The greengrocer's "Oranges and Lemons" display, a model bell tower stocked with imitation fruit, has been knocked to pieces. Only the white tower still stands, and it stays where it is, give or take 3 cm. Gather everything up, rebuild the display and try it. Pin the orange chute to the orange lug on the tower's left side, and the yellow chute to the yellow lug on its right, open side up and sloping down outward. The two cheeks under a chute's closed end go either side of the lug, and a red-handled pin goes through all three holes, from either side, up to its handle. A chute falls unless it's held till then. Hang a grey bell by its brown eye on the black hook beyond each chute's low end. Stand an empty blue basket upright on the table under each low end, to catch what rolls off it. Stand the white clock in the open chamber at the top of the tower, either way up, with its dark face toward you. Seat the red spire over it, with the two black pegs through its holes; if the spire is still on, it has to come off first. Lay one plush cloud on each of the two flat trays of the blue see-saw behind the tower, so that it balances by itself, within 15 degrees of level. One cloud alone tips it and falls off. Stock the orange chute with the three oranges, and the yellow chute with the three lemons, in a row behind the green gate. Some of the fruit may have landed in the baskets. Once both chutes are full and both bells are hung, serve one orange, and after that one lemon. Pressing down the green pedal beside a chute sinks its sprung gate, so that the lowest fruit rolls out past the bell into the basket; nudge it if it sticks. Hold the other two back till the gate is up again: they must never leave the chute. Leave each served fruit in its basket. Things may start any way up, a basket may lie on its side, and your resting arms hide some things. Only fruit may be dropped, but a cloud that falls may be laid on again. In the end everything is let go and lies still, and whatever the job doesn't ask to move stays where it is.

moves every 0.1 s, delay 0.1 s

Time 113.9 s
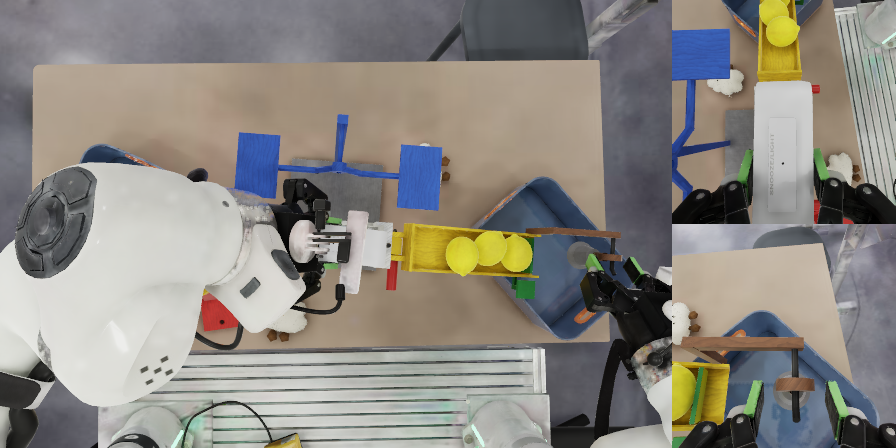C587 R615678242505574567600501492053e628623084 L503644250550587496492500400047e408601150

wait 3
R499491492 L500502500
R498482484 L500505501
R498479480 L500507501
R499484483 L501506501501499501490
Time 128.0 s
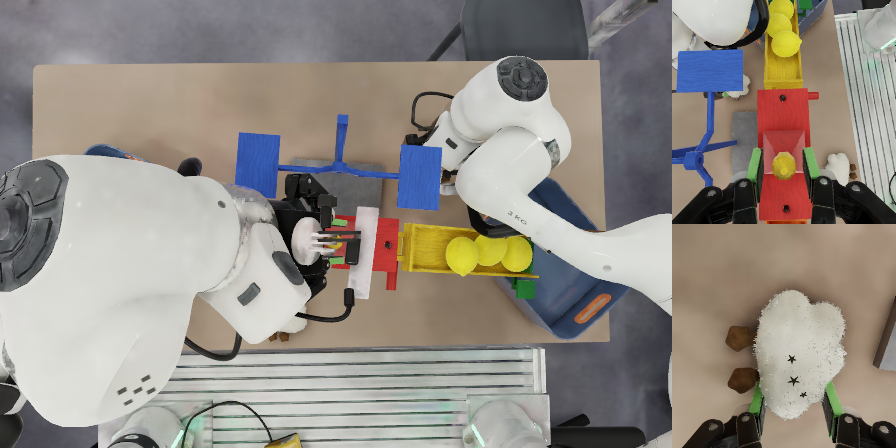C587 R550729295483598489402482489046e628641203 L504634250550587498493501400035e409602153

hold
hold
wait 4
L495491500
L490482500
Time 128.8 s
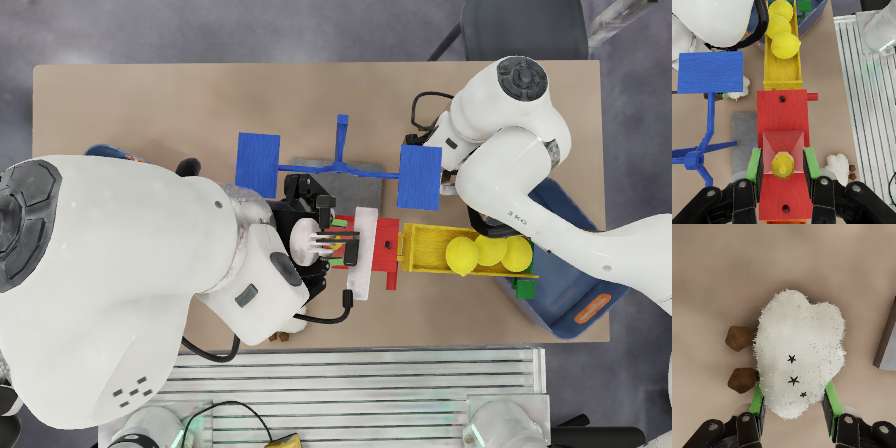C587 R550729295483598489402482489046e628641203 L504633250550586498493501400035e409602152

L479473494
L473473488
L470500474500500500540
L471527463500500500540
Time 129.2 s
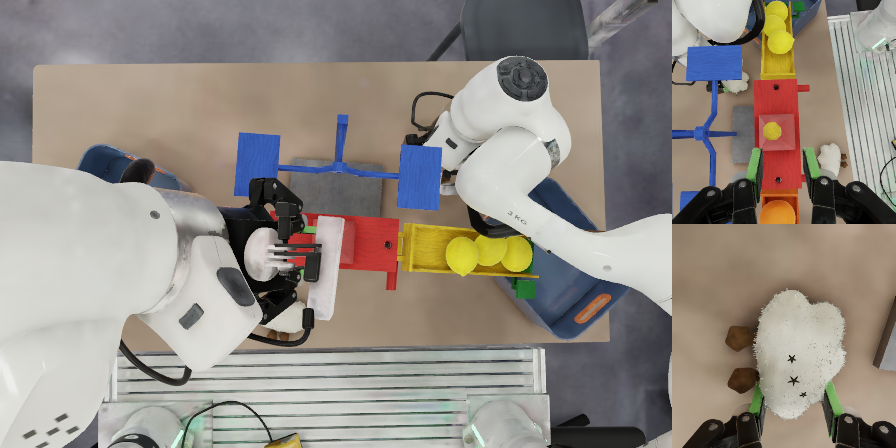C587 R550729295483598489402482489046e628641203 L495624246550587497493501400037e406601147

L474549459501500500540
L476548463501500500531
L477548467501501501523
L478550470501502502514
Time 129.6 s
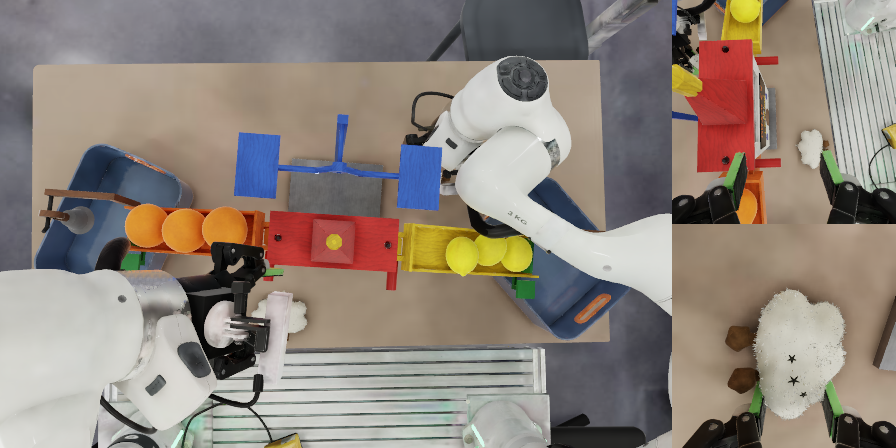C587 R550729295483598489402482489046e628641203 L484641230549587497492501400068e398600127

L477552473502504507506
L478552474502506512500
L479554480502507515500
L479555482502507514500
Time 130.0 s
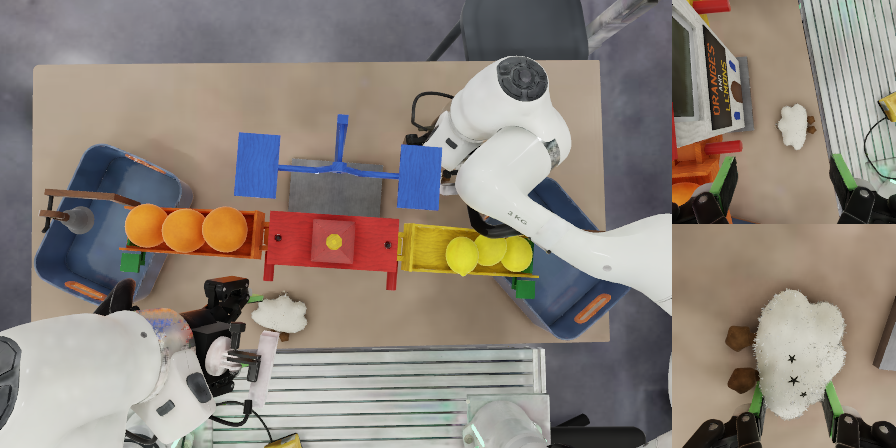C587 R550729295483598489402482489046e628641203 L474662218537593495485500401078e394602115

L478557488502505508500
L480558491502502503500
L484561498
L488561502
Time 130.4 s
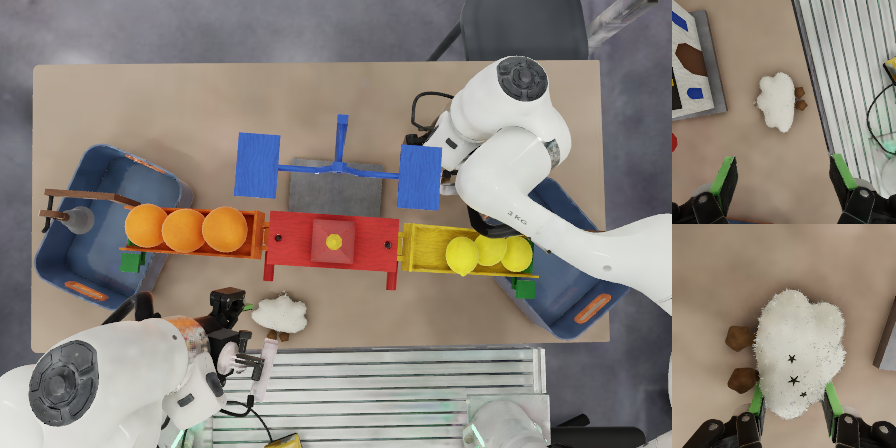C587 R550729295483598489402482489046e628641203 L465687213527596494479500402078e393602113

L497553506e502494522
L503546508e505493528
L507529506
L505519505
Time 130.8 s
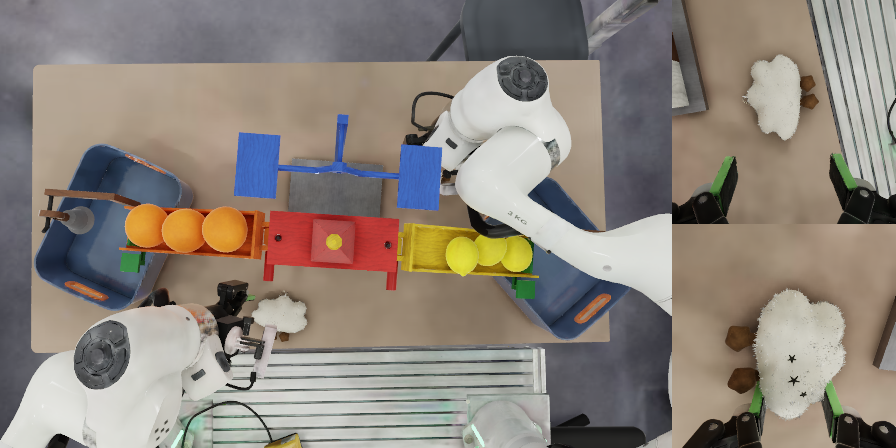C587 R550729295483598489402482489046e628641203 L464708214527596494479500402078e394601119

L503505502
L502502501
hold
L502500501
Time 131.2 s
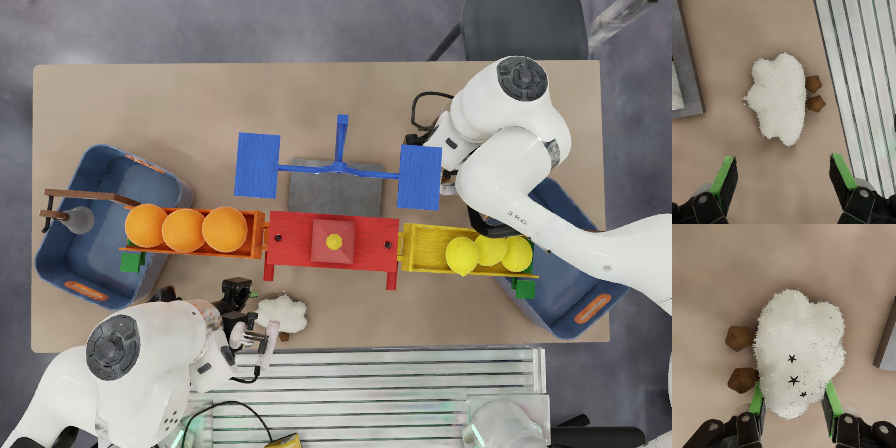C587 R550729295483598489402482489046e628641203 L464711215527596494479500402078e395600122

L502500501
L502500501
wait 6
L502508500
L504516499
L506525499
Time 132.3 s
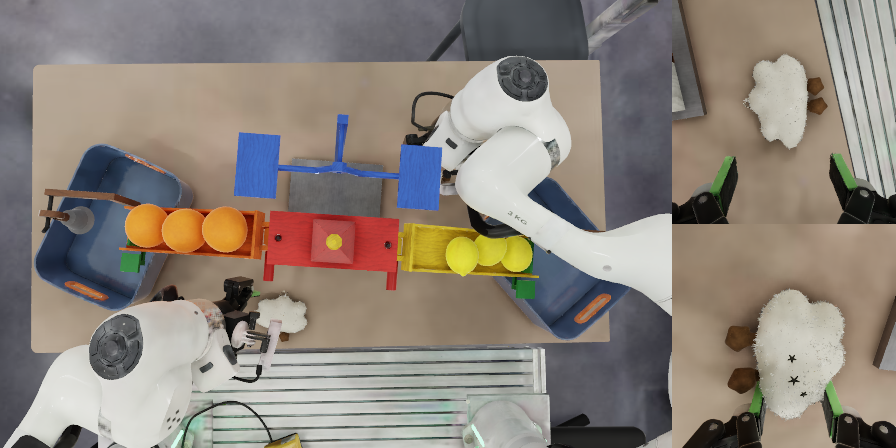C587 R550729295483598489402482489046e628641203 L465712215527596494479500402078e396600123

L506526499
L506526499
L506526498
L505522499
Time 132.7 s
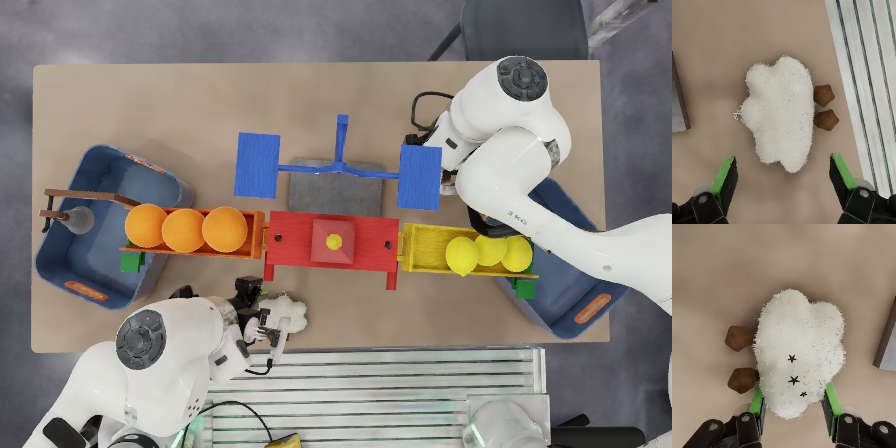C587 R550729295483598489402482489046e628641203 L468723215527596494479500402078e399599130

L504517499
L502507500500500500460
L500501500500500500460
L499499500500500500460
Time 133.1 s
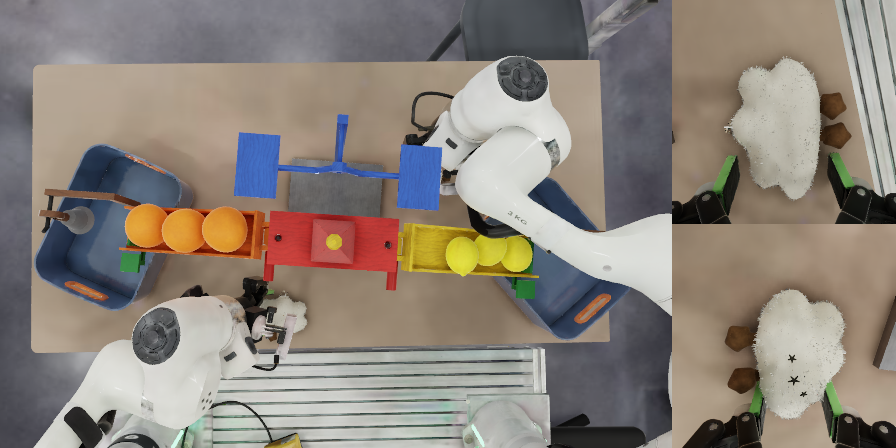C587 R550729295483598489402482489046e628641203 L469729214527596494479500402071e402599135

L499499500500500500460
L499499499500500500460
L499499499500500500460
L499499499500500500460
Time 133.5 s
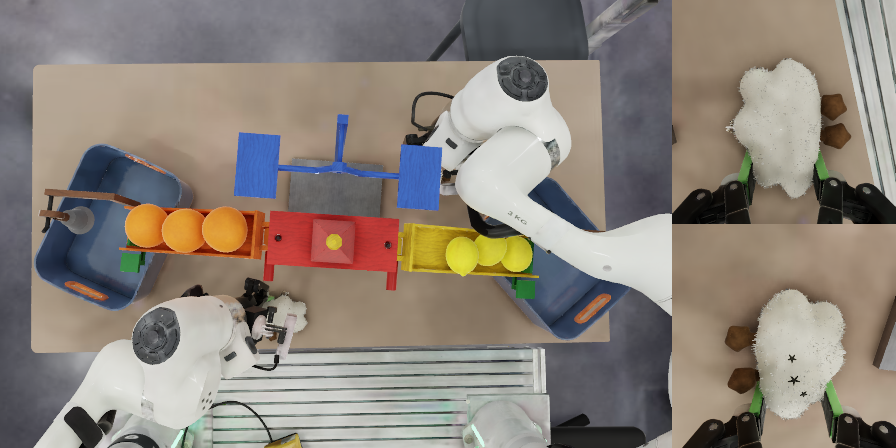C587 R550729295483598489402482489046e628641203 L469729214527596494479500402046e402599135

L499500499500500500460
L499500500500500500460
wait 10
R501488500 L500489500
R501476500 L500478500
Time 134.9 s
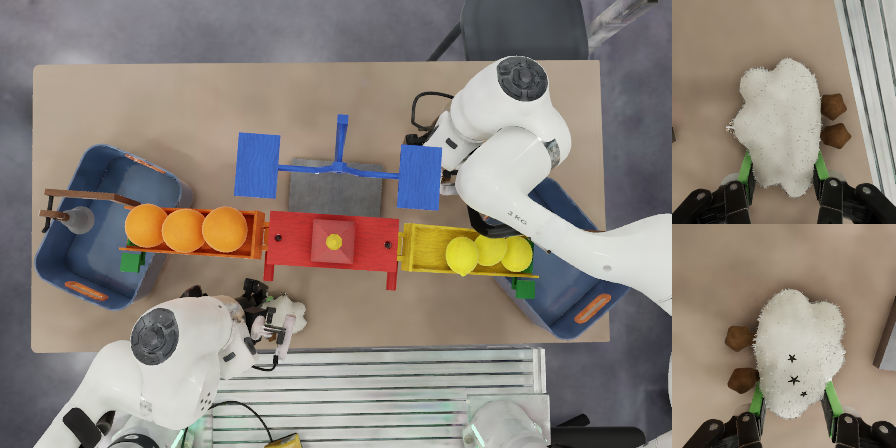C587 R550729295483598490402482489046e628641203 L469728214527596494479500402046e401599133

R509454498 L498456494
R516441496 L496444488500498501490
R525436493500502501490 L494435487
R529439491500504502490 L494435490500498501490
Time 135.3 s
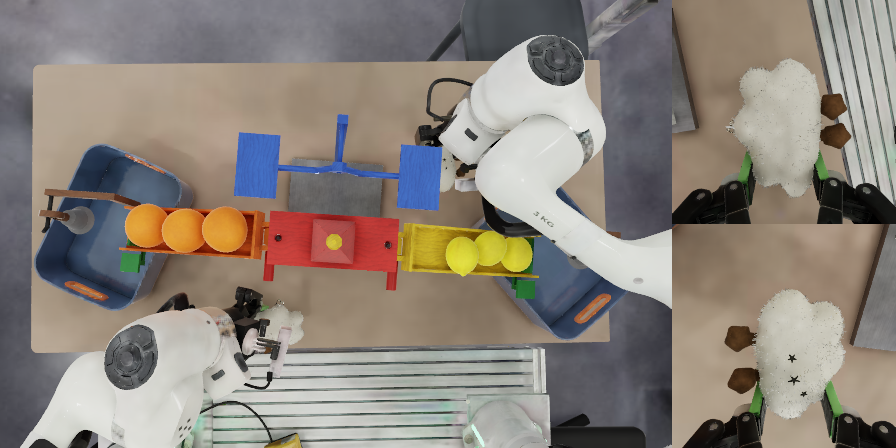C587 R554709295483598490402482490046e629634198 L468710211528596495480501402046e395601120

R530442491503510504490e523479469 L495437498499497501490
R529440492505515505490e525477463 L495436503
R527439489507520506490 L496436510
R525440489507523507490 L496437515499498501490
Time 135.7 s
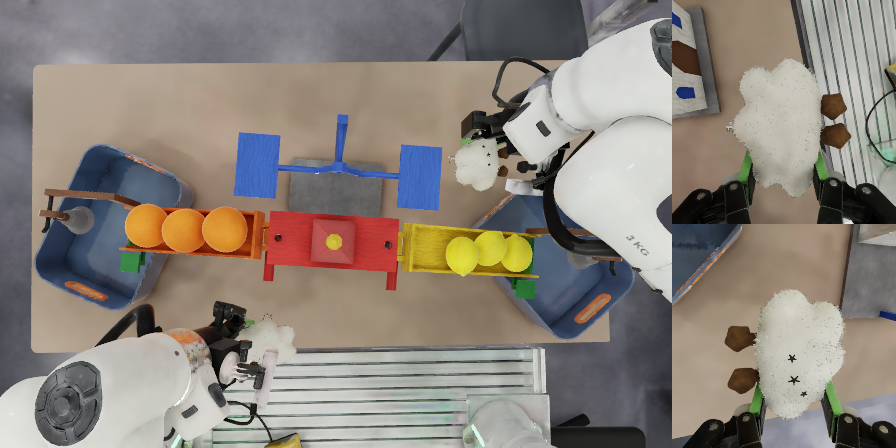C587 R567684293475597499403476506046e637625185 L466683210528596496483501402046e391604109

R520439486508525508490 L498440524
R517440484508525508490 L499443530499498501490
R509441481508526507490 L501447539
R503443479507527506490e490475445 L502450543500498501490
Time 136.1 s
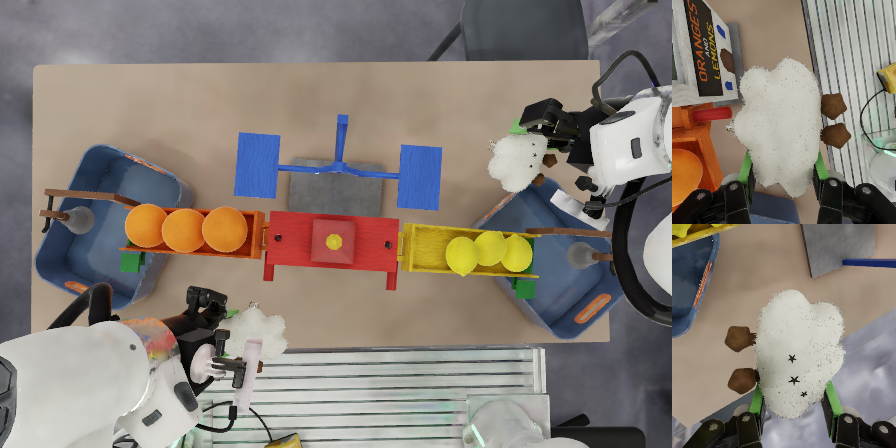C587 R575657288468592521415462537046e641615165 L465658220528596497485501401046e393602116

R492449478505529505490e482476451 L503456549
R486455478504529504490 L503461553499498501490
R474464479501529503490 L504468559
R471472481499529503490 L505472563499498501490
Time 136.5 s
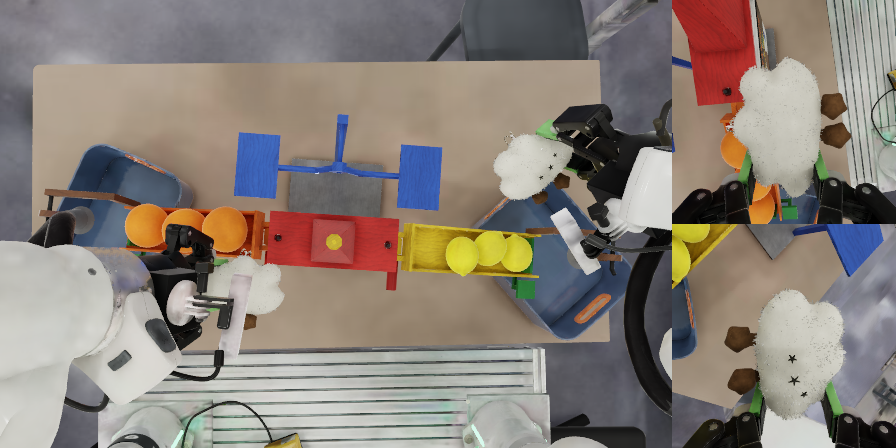C587 R571635280473588540440453565046e635606147 L466640240528596497488501401046e400600135

R463489486494529501490 L507482564500498501490
R458499490492529501490e447484501 L506488565500498501490
R459510494488527501490e441487510 L506501558500498500490
R461515497486526502490 L505508550499497500490
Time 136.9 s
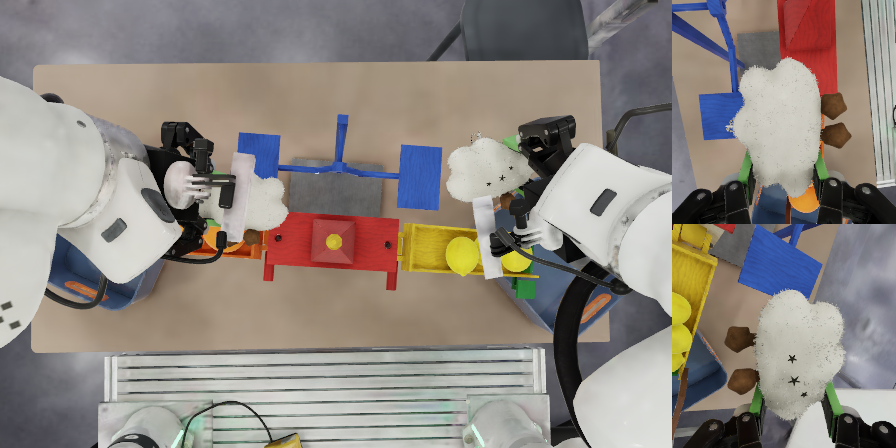C587 R555631274488591540474458587046e620601145 L468634266528596498490501400046e407604160

R470516498484524504490 L504512530
R476514499484522504490 L503510517
R487510499488515503490 L501505505
R492506500493509502490 L501502503
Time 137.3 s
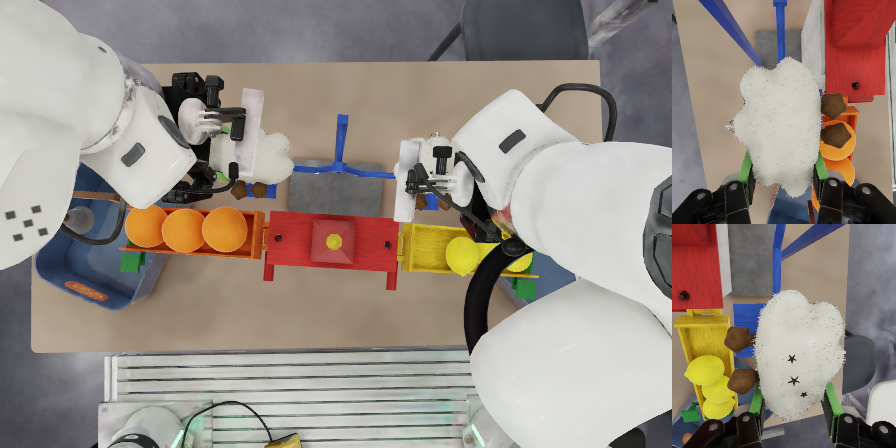C587 R543638273494597523507478597046e599600151 L469638277528596498492500400046e411610173

R497502500497505502490 L500501502
L500501502
L500501502
R500503500 L501501502
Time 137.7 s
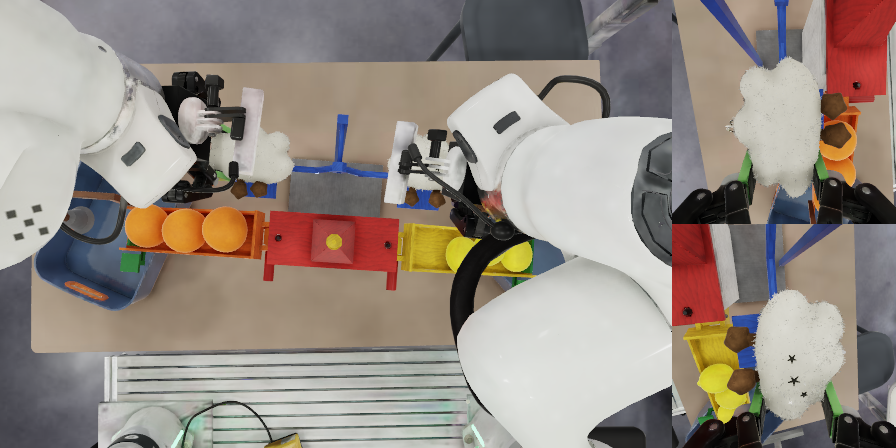C587 R542638273494598519514482597046e595601154 L469638277528596498492500400046e411610173

R500502500 L501501502
hold
hold
hold
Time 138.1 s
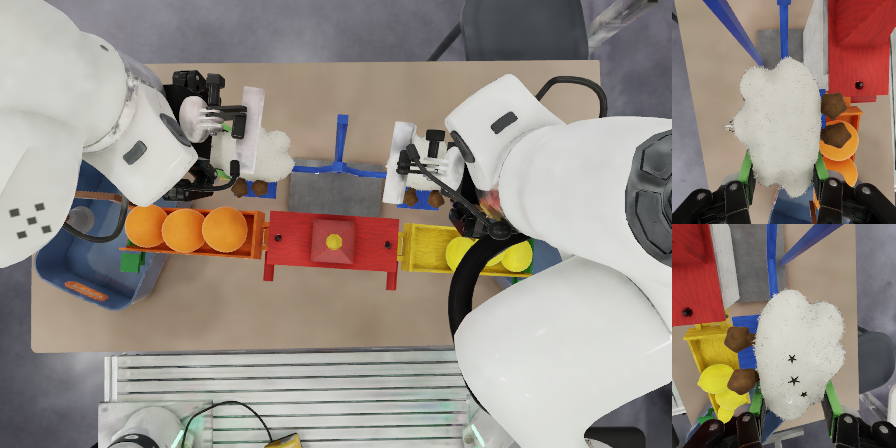C587 R541639273494598519514482597046e595601154 L469639278528596498493500400046e411610173

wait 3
R500504500 L500505500
R499509499 L500509500
R499513499 L500513500
R499513499 L499512499
R499510498 L499511498
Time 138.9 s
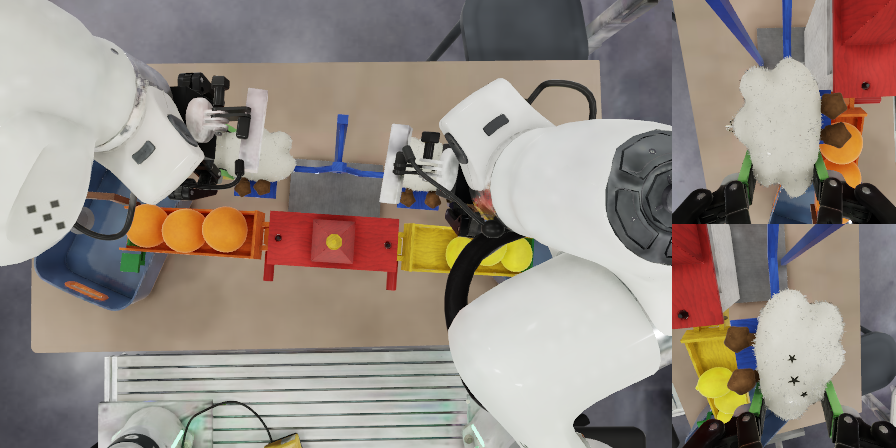C587 R541642273494598518514483598046e595601153 L469642278528596498493500400046e411609173

R499510498 L499510499
R499506499 L500506499
R500502499
R500500499500500500537 L500500499501500500538
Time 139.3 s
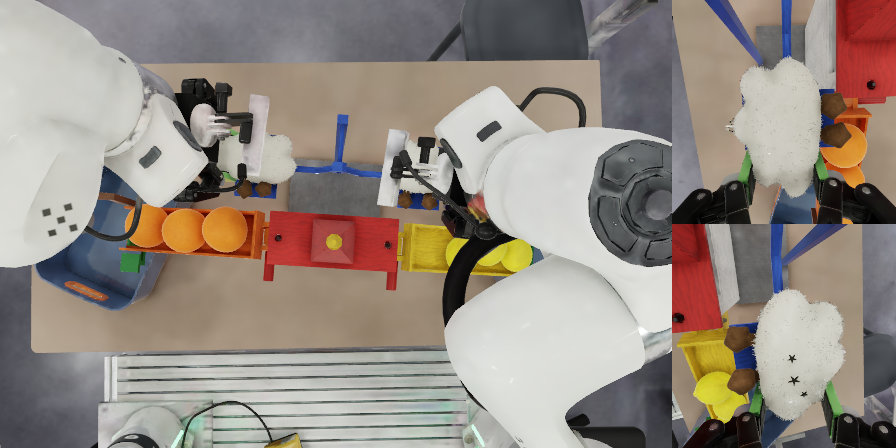C587 R541645272494598519514482598046e596600153 L469645278528596498493500400046e410608171

R500500499500500500537 L499500499501500500538
R500500499500500500537 L499501499500500500538
R500500499500500500530 L499501499500500500530
R500500499500500500522 L500501500500500500522
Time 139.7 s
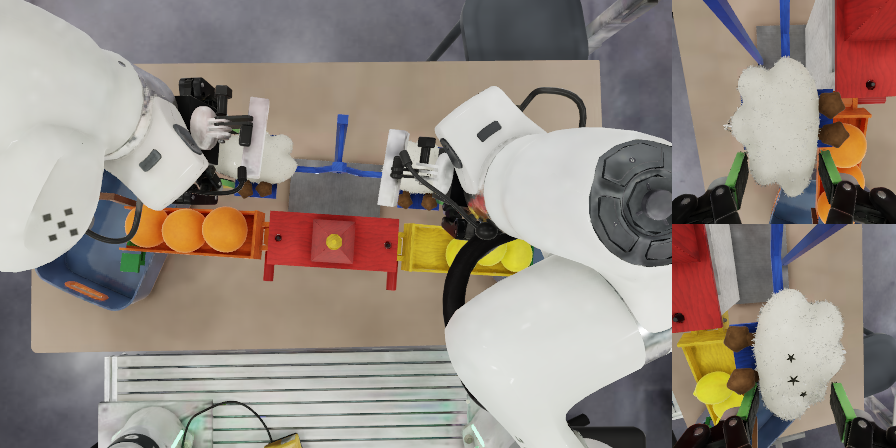C587 R541645272494598519514482598065e596600153 L469645278528596498493500400066e410608170

R500500499500500500513 L500500500500500500513
R500500500500500500505 L500499500500500500505
hold
hold
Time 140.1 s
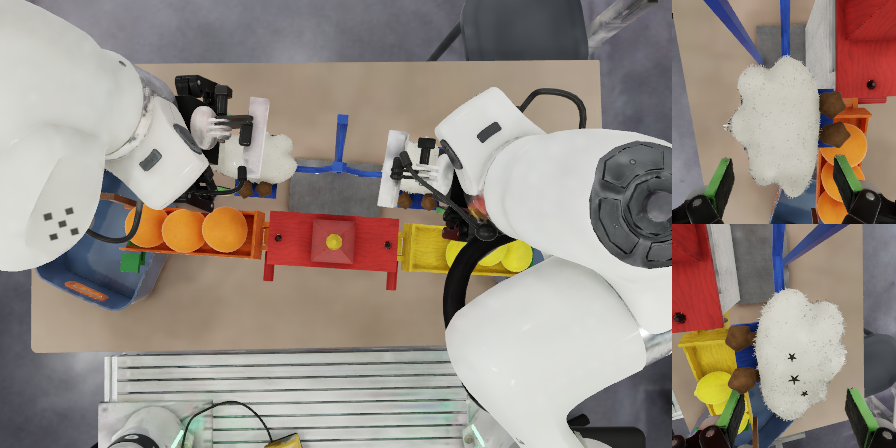C587 R541645272494598519514482598082e596600153 L469646278528596498493500400083e410608171

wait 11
R500490498 L497490500
R501479496 L494480500
R501466489501502501500 L489470500498498500500
R501461486502504502500 L486469499496496500500
R487471469506510505460 L478495494491489500500
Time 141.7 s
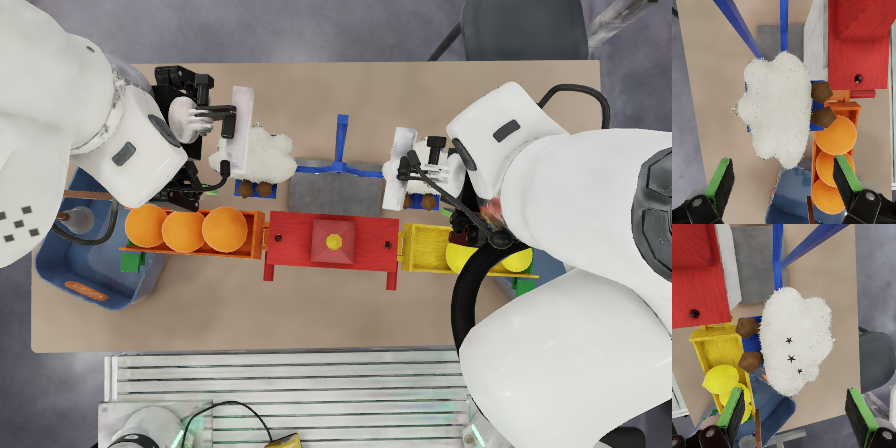C587 R541636270493598520516481597083e598600152 L466637278527596498495499400083e410609172

R474483456508516508460 L471520487487483501500
R458499449508514508460 L466542480486483501500
R457504456507512507460 L466545477488484501500
R453509465506511506460 L467545473488484502500
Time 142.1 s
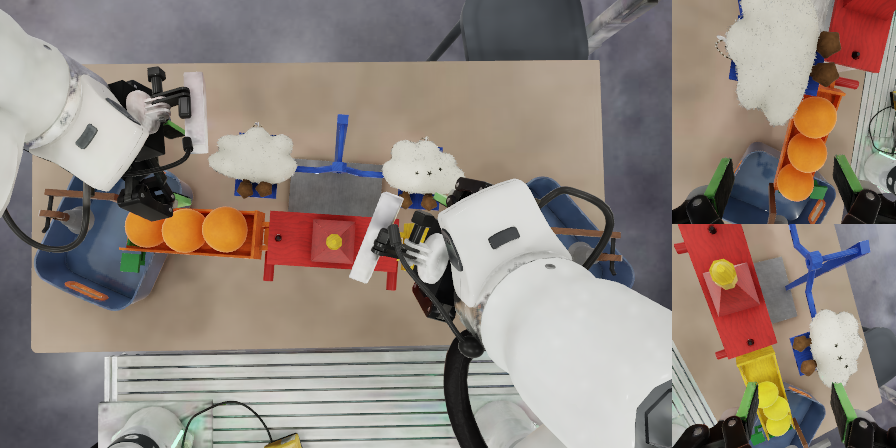C587 R529629253487594531536476590057e611599144 L453646272527595486518481403083e407608171

R449508465506510507460 L468545471487484502500
R449510468505509507460e491498488 L477539473489488502500
R448511472505509506465e484498490 L486535476491492502500
R445514477504509506474 L497524483496497501500
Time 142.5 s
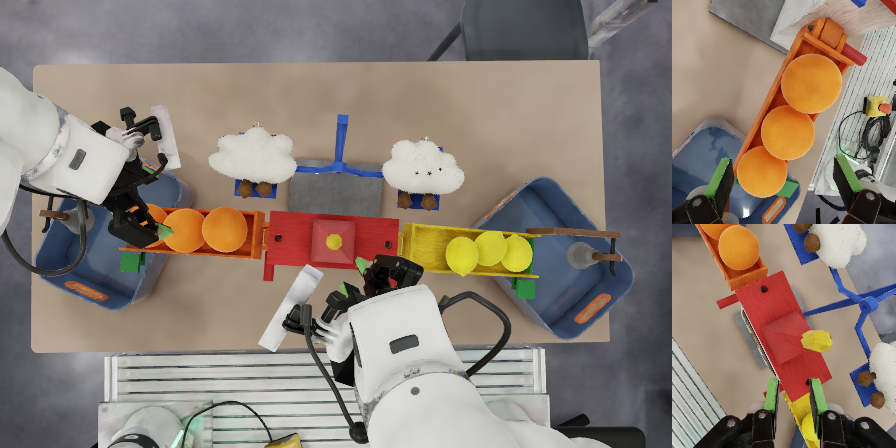C587 R507633239483590539551474582022e610599141 L441663261528593474537465414083e402604162

R443514480504508506482 L500517490
R443514485504507506491 L501506496
R442515487504508506500 L500502497
R440517492504508507500
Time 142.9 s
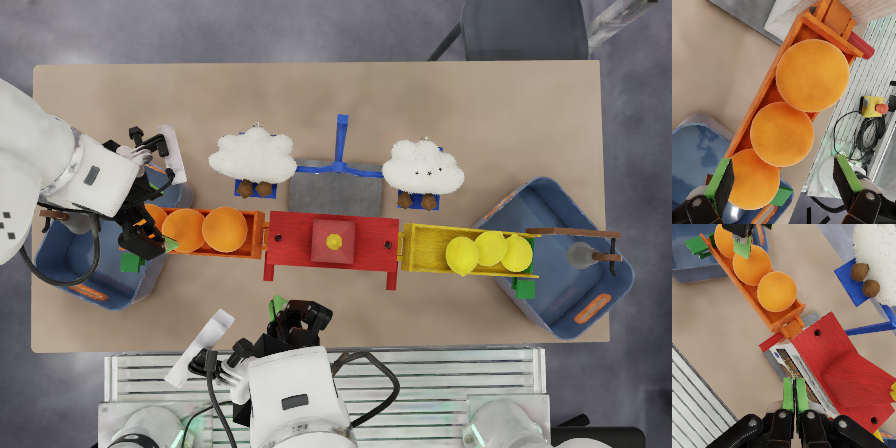C587 R483639230479586546562475574000e599599141 L441669257527592473539463415083e402603159

R441517494504507507500
R442518498504507507500
R442519501504507507500
R441521505504507507500
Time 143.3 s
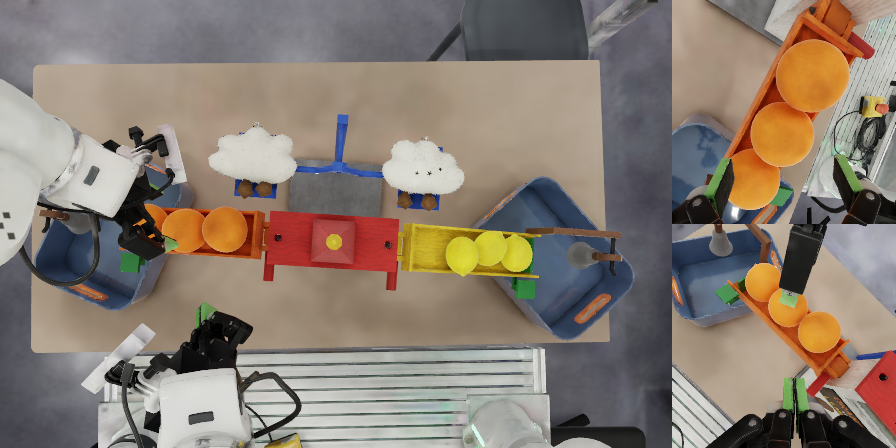C587 R458647228476582552572479566000e583602145 L441669257527592473539464415083e402603159

R441523508504507507500
R444524512504507507500
R445526514503506507500
R449530518502504504500
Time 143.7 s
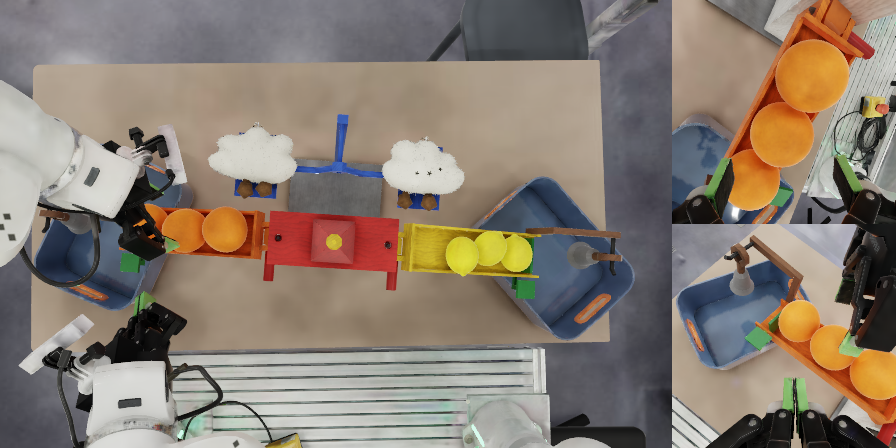C587 R434659231473577558580484558000e563610150 L441669257528592473539464415083e402603159

R452532521
R463532521e463538522
R474530521e474533520
R488520516
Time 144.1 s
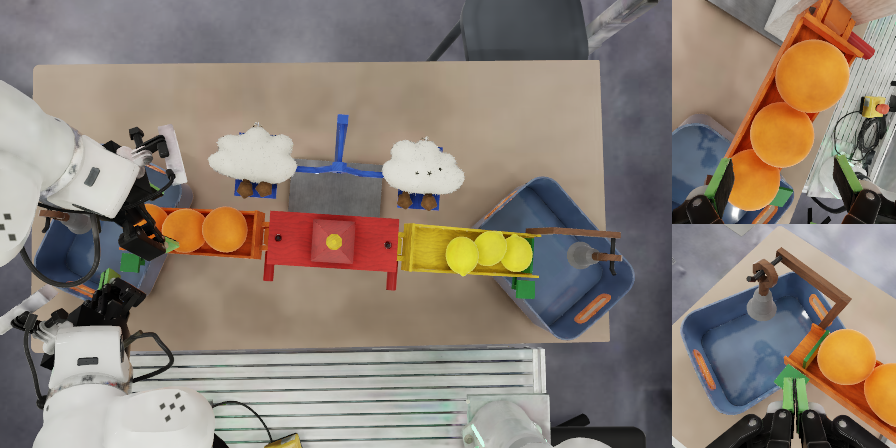C587 R417673239473575560581484556000e546625156 L441669257528592473539464415083e402603159

R492513508
R497504500
hold
hold
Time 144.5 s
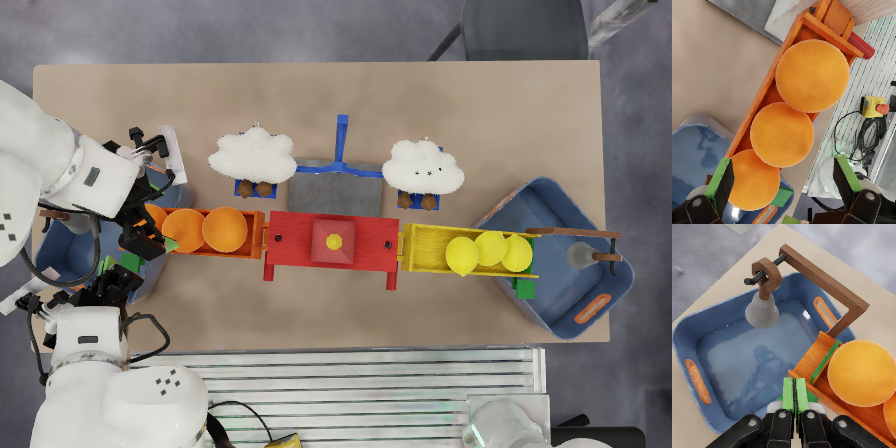C587 R414678242473575560581484556000e542630159 L441669257528592473539464415083e402603159

hold
hold
R502503500 L502507498
R503507499 L504515496
R503511499 L506523493
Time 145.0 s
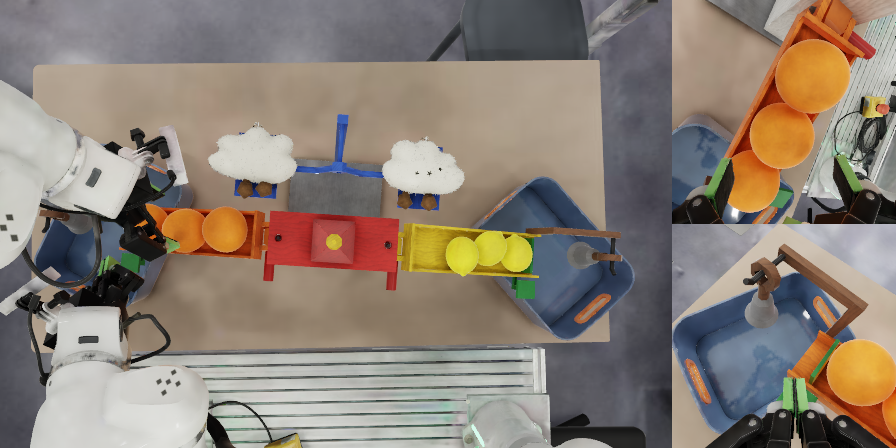C587 R414679242473575560581485556000e542629159 L441670257527592473539464415083e402602158

R503510500 L507524492
R503508500 L506519493
R503507499 L505514496
R502504499 L503506498500500500460
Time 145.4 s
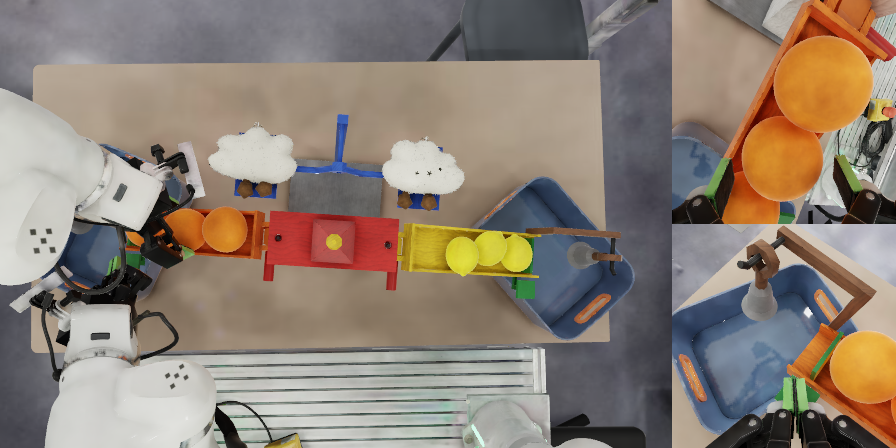C587 R416683242473576560581485556000e543628159 L443679254527592473539464415083e402602156

L501502499500500500460
L501499500500500500460
L500499500500499500460
L500501500499500500460
